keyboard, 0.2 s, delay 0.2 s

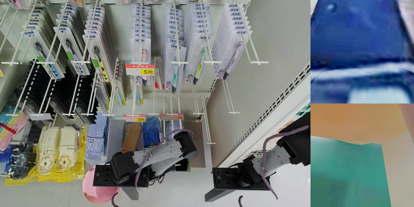R 611 558 431, 5 53 84, 100 -3 -4, 94. L -14 1188 372, -5 59 81, 100 -1 8, 79. Camera 1372, -1 87 50, 100 1 0

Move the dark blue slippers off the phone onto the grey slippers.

L> x39
